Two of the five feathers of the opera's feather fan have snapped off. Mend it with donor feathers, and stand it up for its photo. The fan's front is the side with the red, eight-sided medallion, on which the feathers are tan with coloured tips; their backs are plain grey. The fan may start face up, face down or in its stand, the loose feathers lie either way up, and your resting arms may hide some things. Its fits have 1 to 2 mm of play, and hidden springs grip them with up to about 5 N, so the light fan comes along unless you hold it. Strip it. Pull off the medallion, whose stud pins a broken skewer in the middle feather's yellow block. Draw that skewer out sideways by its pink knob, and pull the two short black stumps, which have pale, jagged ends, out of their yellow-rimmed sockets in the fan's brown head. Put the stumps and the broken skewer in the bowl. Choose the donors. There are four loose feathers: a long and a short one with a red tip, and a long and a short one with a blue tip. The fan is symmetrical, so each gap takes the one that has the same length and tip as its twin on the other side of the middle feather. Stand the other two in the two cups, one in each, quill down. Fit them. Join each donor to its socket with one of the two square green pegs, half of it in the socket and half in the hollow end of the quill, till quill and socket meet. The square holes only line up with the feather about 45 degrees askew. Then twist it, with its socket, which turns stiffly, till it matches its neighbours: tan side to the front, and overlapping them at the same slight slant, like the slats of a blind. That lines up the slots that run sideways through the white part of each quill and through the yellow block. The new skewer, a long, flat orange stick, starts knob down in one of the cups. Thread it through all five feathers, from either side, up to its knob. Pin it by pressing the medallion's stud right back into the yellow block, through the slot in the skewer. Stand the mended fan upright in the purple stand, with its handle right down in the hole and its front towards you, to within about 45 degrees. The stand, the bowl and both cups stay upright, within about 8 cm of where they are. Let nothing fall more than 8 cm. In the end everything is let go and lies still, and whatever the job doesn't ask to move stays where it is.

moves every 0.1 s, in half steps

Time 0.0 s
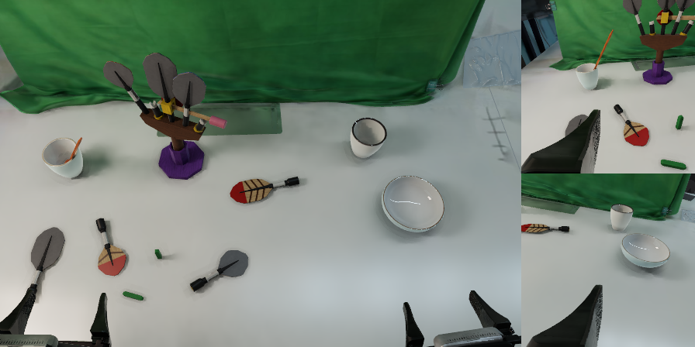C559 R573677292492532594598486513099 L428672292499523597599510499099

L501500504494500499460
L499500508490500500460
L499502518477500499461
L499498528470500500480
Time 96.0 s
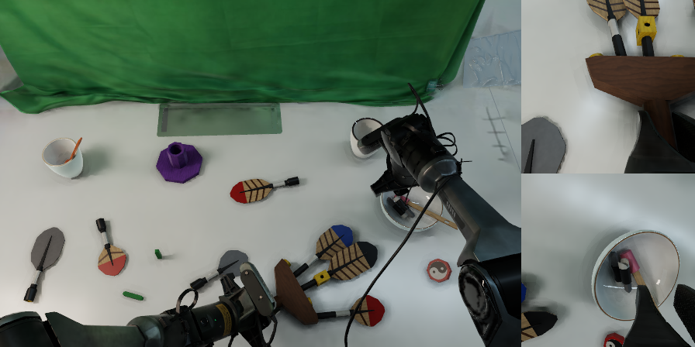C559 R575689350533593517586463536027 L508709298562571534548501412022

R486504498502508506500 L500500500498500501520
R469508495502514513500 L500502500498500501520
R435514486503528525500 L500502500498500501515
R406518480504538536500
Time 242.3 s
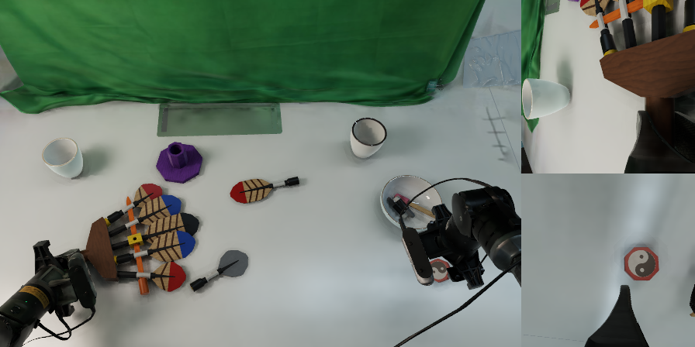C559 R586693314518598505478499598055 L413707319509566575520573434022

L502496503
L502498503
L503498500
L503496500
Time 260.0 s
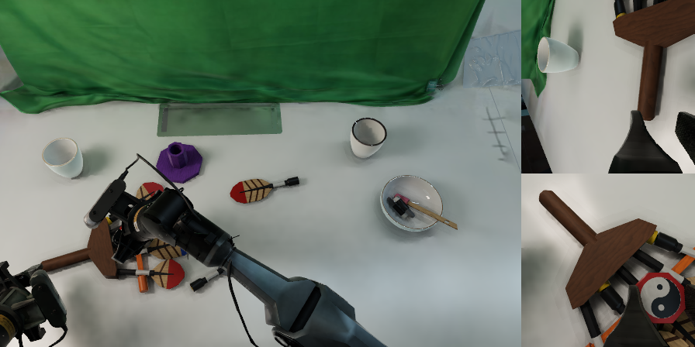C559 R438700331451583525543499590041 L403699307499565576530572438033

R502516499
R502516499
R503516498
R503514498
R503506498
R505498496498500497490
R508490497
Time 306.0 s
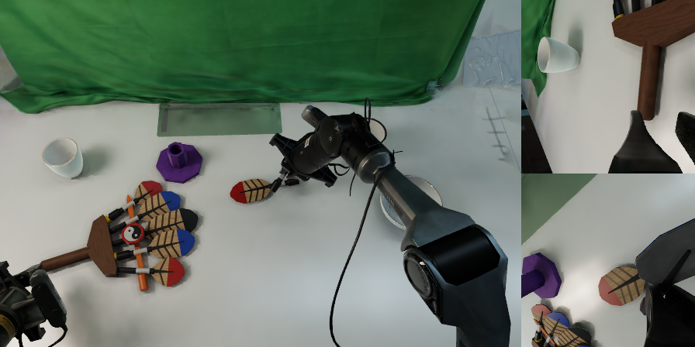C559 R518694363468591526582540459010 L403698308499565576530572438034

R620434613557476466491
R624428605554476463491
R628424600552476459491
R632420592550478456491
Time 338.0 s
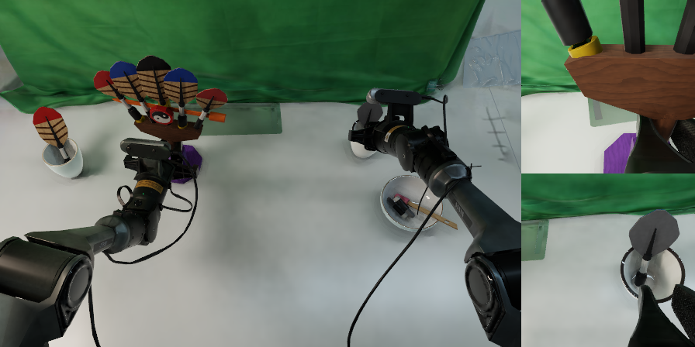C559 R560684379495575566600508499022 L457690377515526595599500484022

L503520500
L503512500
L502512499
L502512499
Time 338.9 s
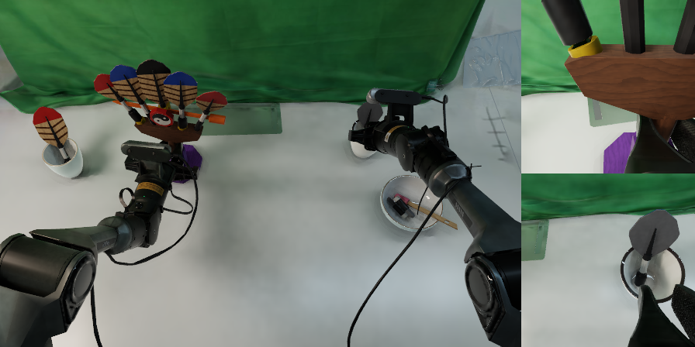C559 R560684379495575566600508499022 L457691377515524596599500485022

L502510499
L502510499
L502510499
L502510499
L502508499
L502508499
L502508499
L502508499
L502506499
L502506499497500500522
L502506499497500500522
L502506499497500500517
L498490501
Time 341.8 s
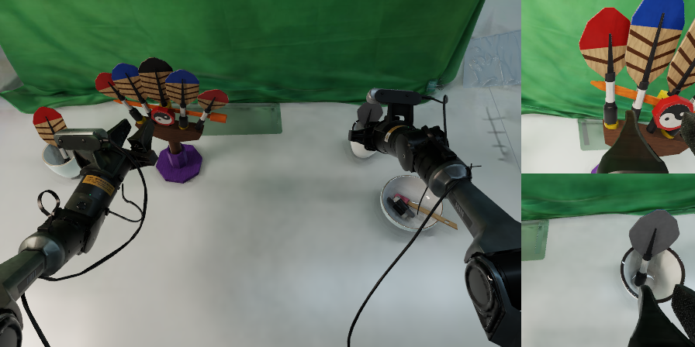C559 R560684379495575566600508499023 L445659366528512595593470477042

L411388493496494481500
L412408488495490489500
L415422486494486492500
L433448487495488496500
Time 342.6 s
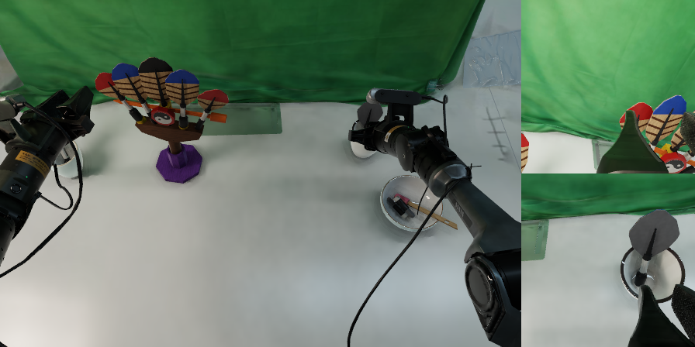C559 R560684379495575566600508499023 L427639364521511597591462485042

L490502503
L490502503
L490502503
L491502502
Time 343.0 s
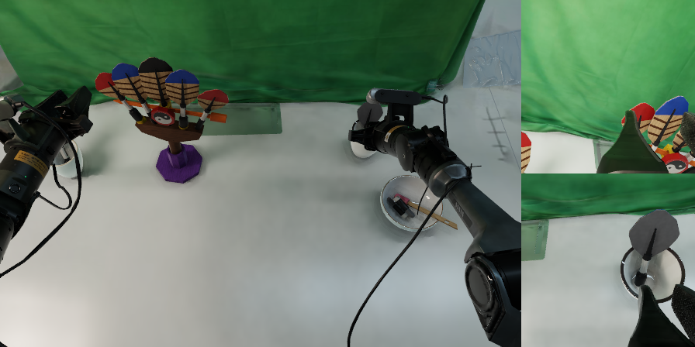C559 R560684379495575566600508499023 L426639364520511597592462486042

L496502501
hold
hold
hold
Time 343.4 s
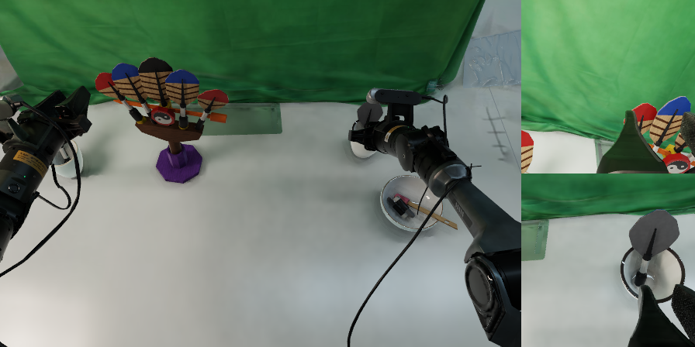C559 R560684379495575566600508499023 L426639364519512597592462486042

L503498510500500500460
L507494522500500500460
L511492539502498499473
L519498553500498500493
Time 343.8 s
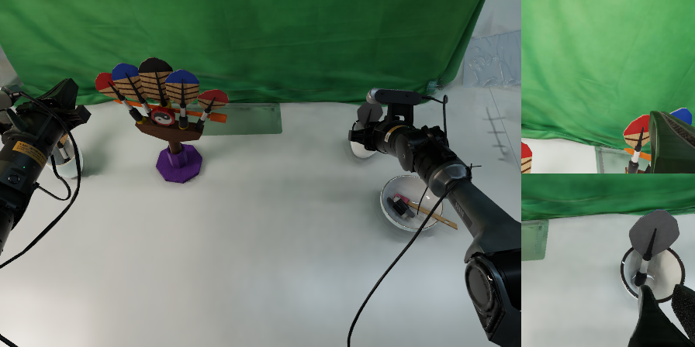C559 R560684379495575566600508499023 L426636367518510598592463487000

L524502567500498500500
L526500573500498500500
L524508569
L522516563
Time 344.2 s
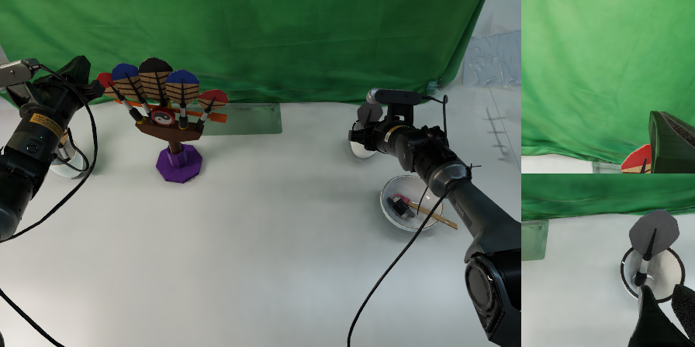C559 R560684379495575566600508499023 L429635379517509598593464487000

L517520547
L515520534
L511514519
L510512510
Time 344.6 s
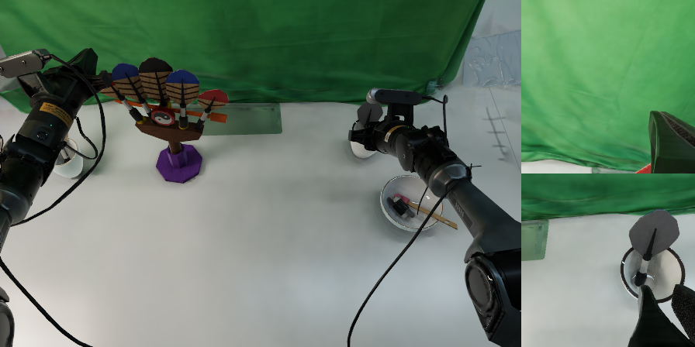C559 R560684379495575566600508499023 L430636383516509598593464488000

L509510506
L509510506
L509510506
L508510504
L507510502
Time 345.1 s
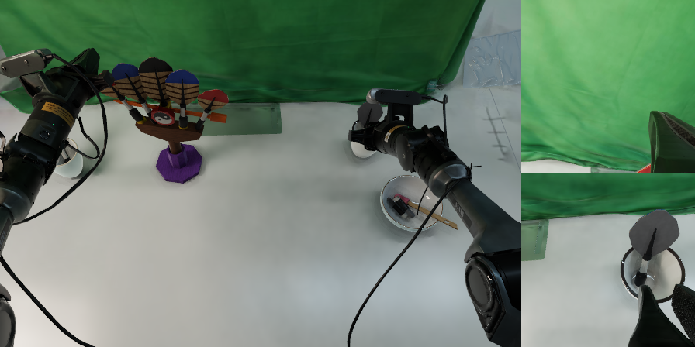C559 R560684379495575566600508499023 L431637384517510598592464488000

L504506502
L503504500
hold
hold
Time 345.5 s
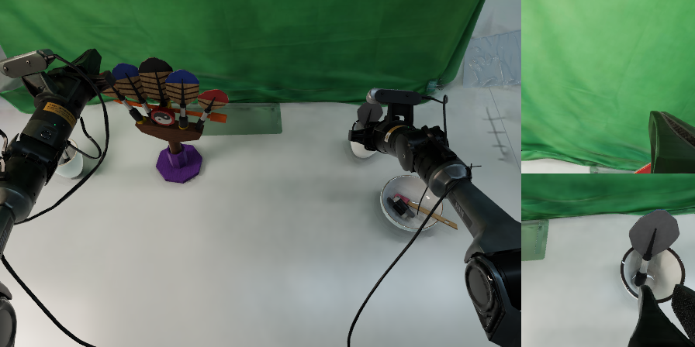C559 R560684379495575566600508499023 L431637384517510598592464488000

hold
L502506499503500500500
L503512500
L504516499
L506520498
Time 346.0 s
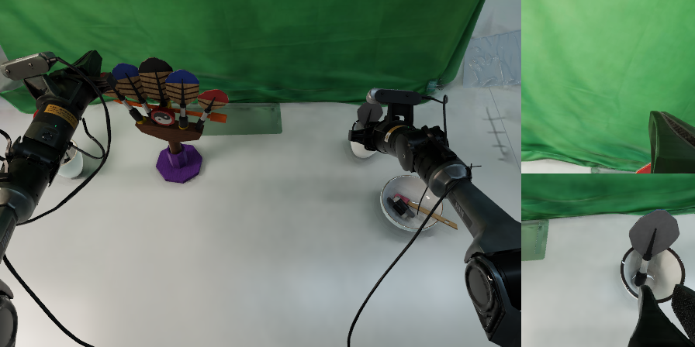C559 R560684379495575566600508499023 L431639384516509598593464488000

L508520497
L508518497
L508518497
L509518498502500499500
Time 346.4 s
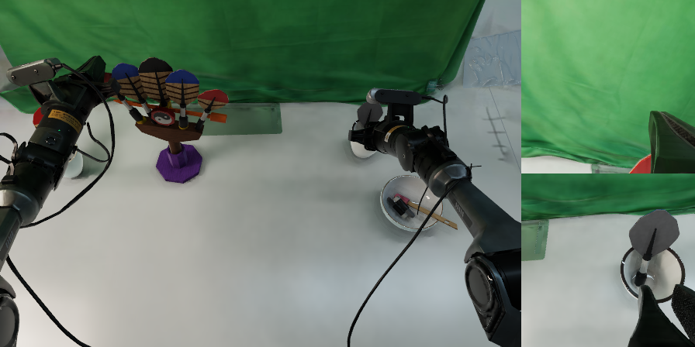C559 R560684379495575566600508499023 L432641384516509598593464488000

L506518498
L506518498
L508524497
L509528498
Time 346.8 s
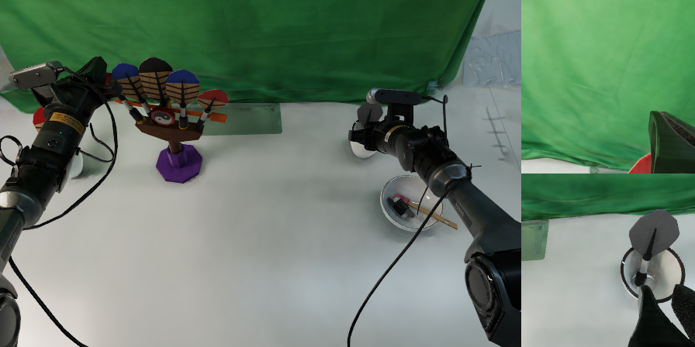C559 R560684379495575566600508499023 L432641384516506599592464488000

L509534498
L510540497
L509542498
L509538498494500502500
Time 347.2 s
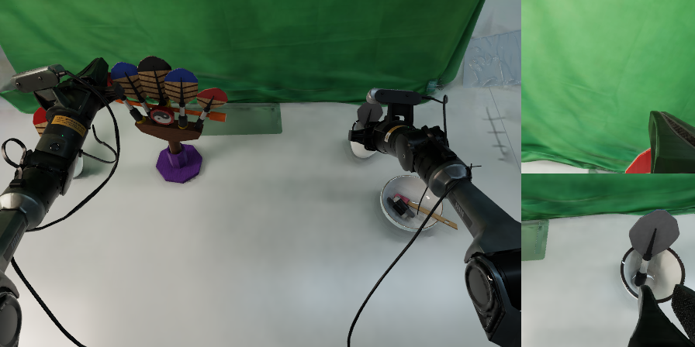C559 R560684379495575566600508499023 L433642384516504599592464487000

L509538498491500502500
L509538498491500502500
L507538500491502502500
L507538500491502502500
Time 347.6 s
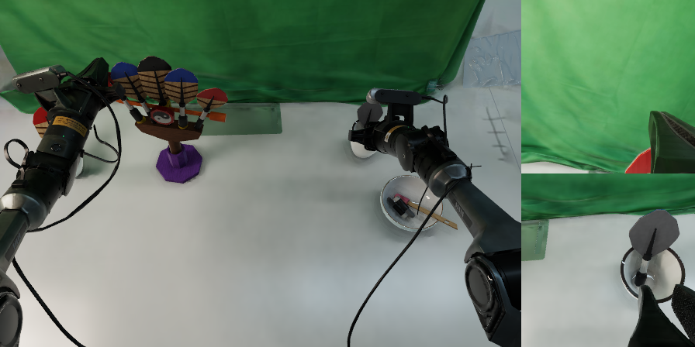C559 R560684379495575566600508499023 L433642384515503599592464487000

L507536500491502502500
L506534501491500502500
L504534499491500502500
L506534501491500502500
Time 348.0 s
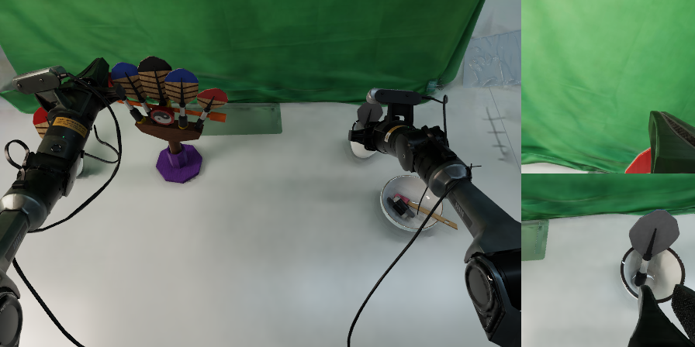C559 R560684379495575566600508499023 L433642384515503599592464487000

L507540500490500500500
L510544500488500501500
L508544501490502503500
L510550500490502503500
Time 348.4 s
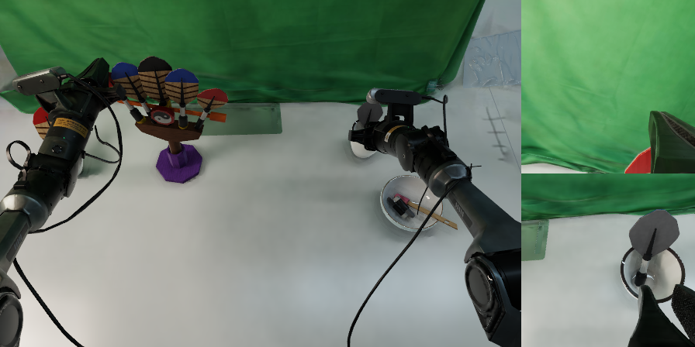C559 R560684379495575566600508499023 L433642383515502599592464487000

L513554501488502501500
L511554502487500502500
L511558502487500502500
L514564502485502503500
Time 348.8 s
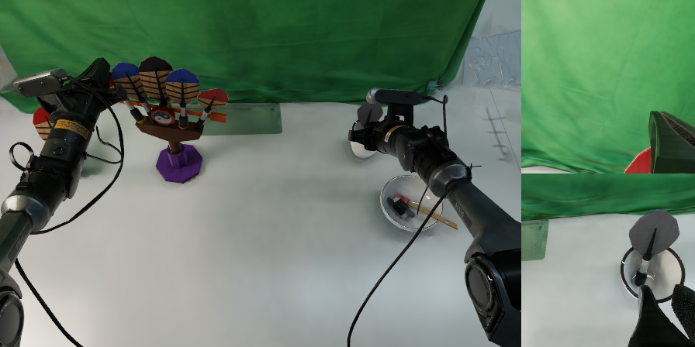C559 R560684379495575566600508499023 L433641383515499599592464486000

L513564501485502503500
L516568501484502502500
L516572501482502503500
L516570501482502503500
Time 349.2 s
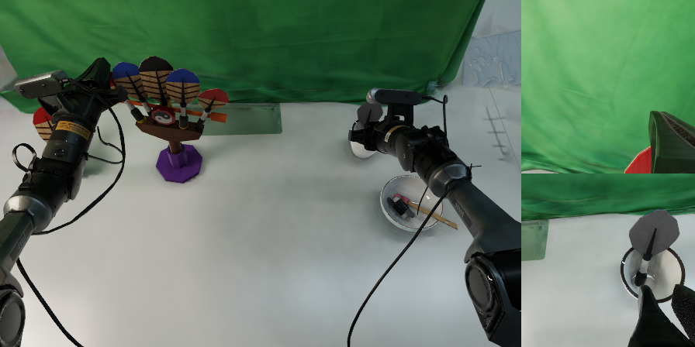C559 R560684379495575566600508499023 L434641383515497599592463485000

L516568501481502504500
L514568502481502504500
L514568502481502504500
L514568502481502504500
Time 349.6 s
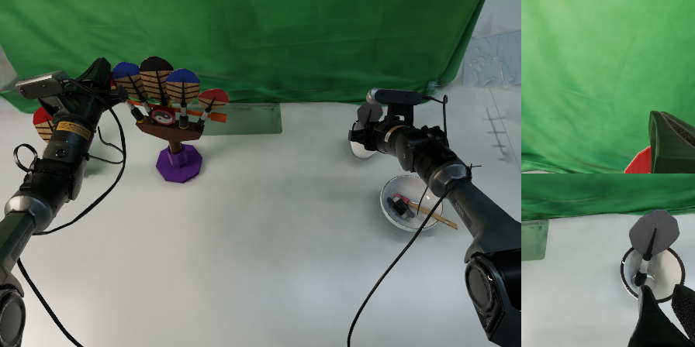C559 R560684379495575566600508499023 L434641383514497599592464485000

L514568502480502503500
L513568501480502503500
L513568501480502503500
L508556501480502503500
L504544502480502503500
L500534503478502504500
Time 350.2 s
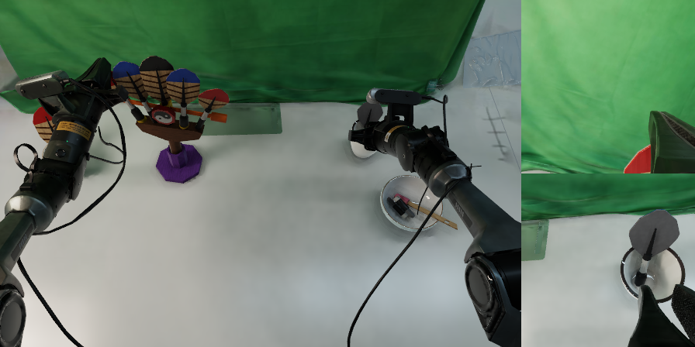C559 R560684379495575566600508499023 L434641383515498599592463485000

L494522502479502505500
L490504503482502506500
L484484502485502503500
L480468493490500503500
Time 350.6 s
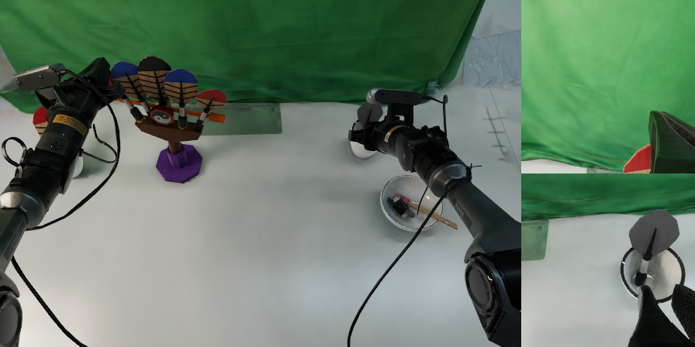C559 R560684379495575566600508499023 L433642384517507598592463487000

L474452482494500502500
L473454450
L470456422
L475470402508496501500
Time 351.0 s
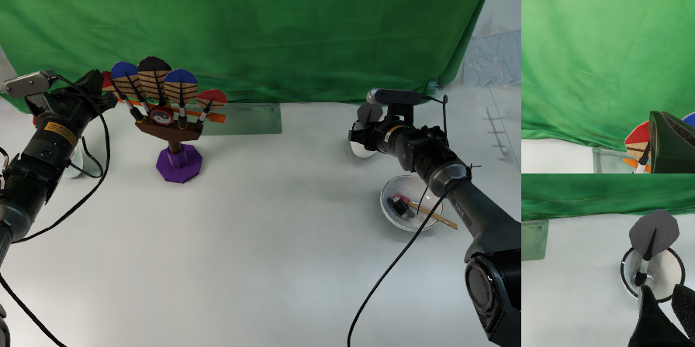C559 R560684379495575566600508499023 L431644376517515597592463490000

L483480396513498501500
L506498414512500509500
L522508432512498516500
L538518454511498525500
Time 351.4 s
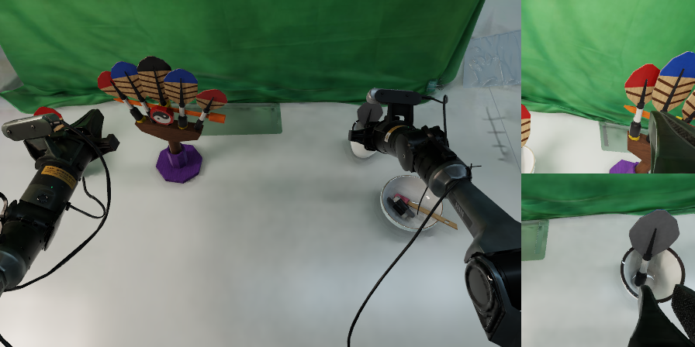C559 R560684379495575566600508499023 L433652362516519597594469490000

L554524468508500528500
L553522478508500528500
L550520483508498528500
L541518488509496526500
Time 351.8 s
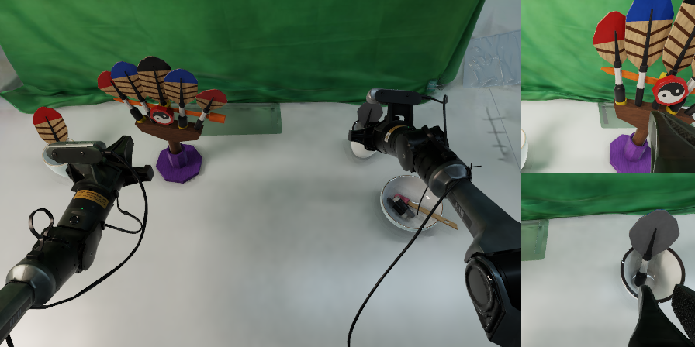C559 R560684379495575566600508499023 L445663356516525596598485488000

L536518491507496522500
L526512495506496518500
L522504499506496515500
L514496502508494511500
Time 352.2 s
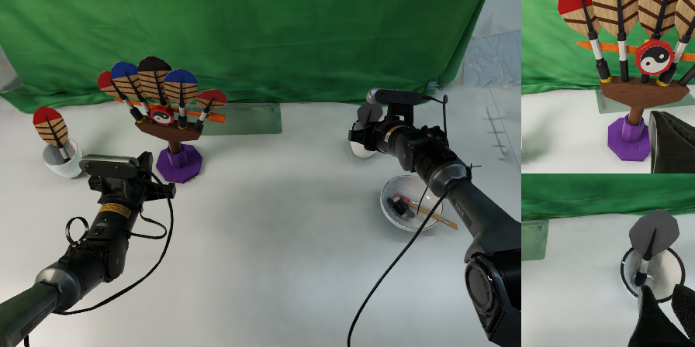C559 R560684379495575566600508499023 L451671354514530595599497487000

L510492503509494508500
L505486504510494507500
L502482506511496505500
L496474508511496502500
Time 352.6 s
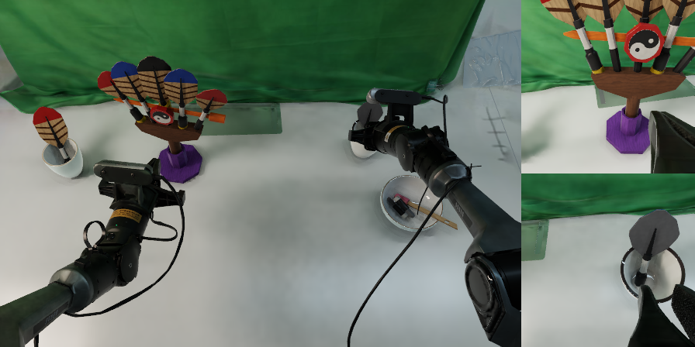C559 R560684379495575566600508499023 L454674353512531594599503486000

L492470509512496499500
L492468509512496496500
L492468509512494496500
L492468509512496496500
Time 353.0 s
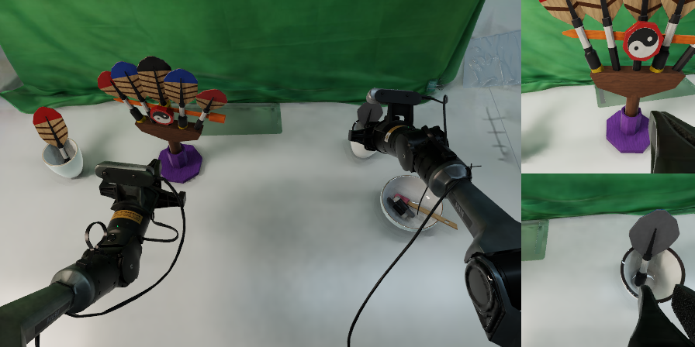C559 R560684379495575566600508499023 L454674353512531594599503487000

L491466512510496497500
L492470509509496496500
L493474508508498497500
L495478506506498498500
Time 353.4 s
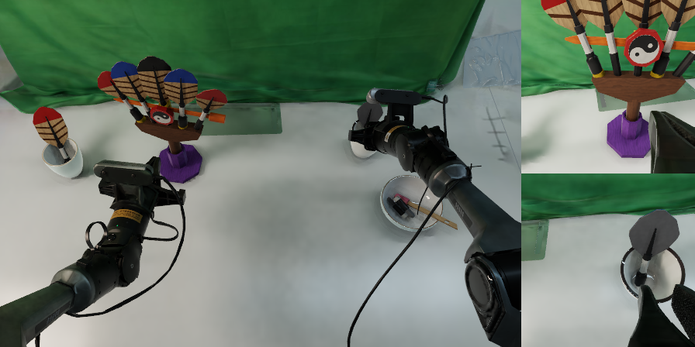C559 R560684379495575566600508499023 L454672353511528595599503487000

L496482505
L497486502
L498492501
hold
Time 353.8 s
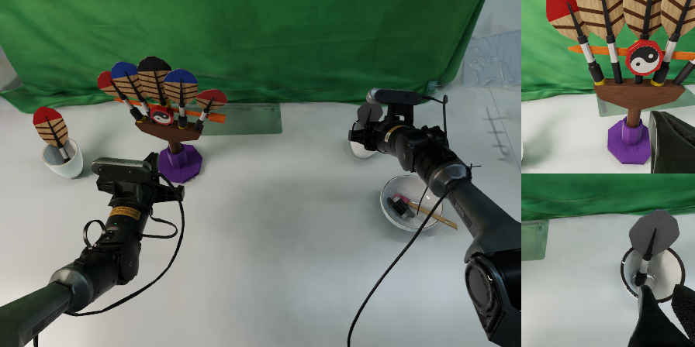C559 R560684379495575566600508499023 L454670354511526596599502488000

hold
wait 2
L500502500500500500540
L500502500500500500540
L500502500500500500540
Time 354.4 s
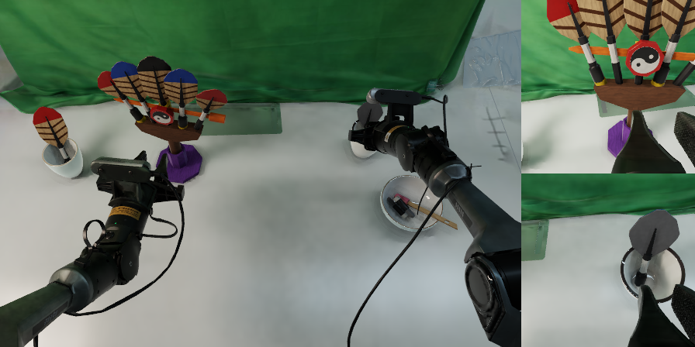C559 R560684379495575566600508499023 L454670354511526596599502488038

L500502500500500500528
L500502500500500500514
hold
hold
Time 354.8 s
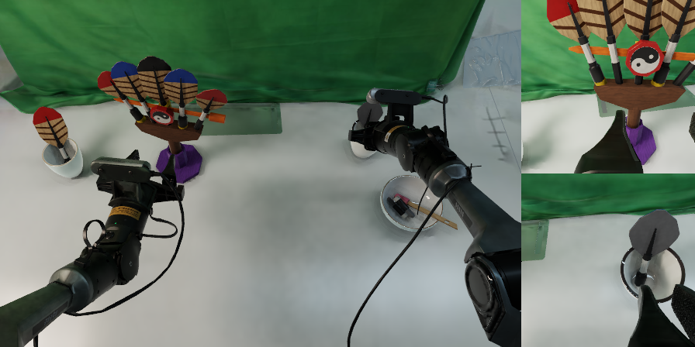C559 R560684379495575566600508499023 L454670354511526596599502488059

hold
hold
hold
hold
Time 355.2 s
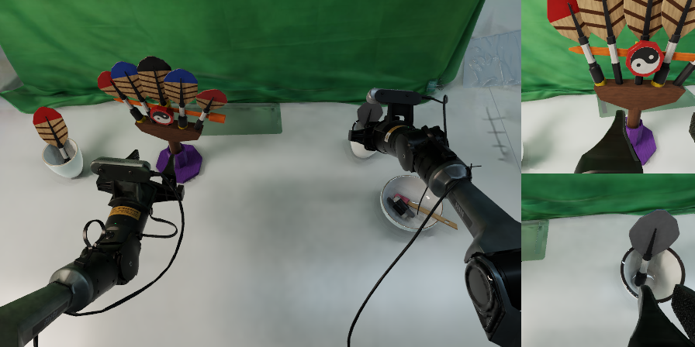C559 R560684379495575566600508499023 L454670354511526596599502488059

hold
hold
hold
hold
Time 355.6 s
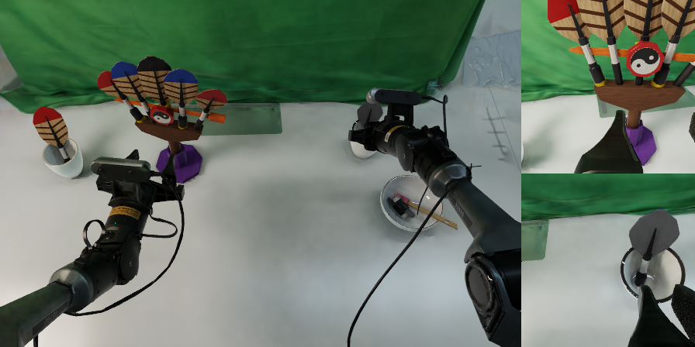C559 R560684379495575566600508499023 L454670354511526596599502488059

hold
hold
hold
hold
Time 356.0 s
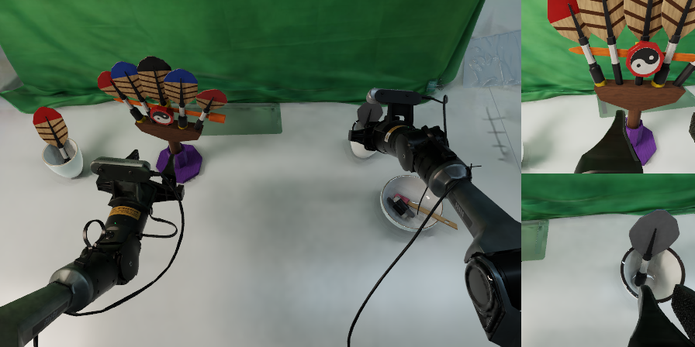C559 R560684379495575566600508499023 L454670354511526596599502488059

done
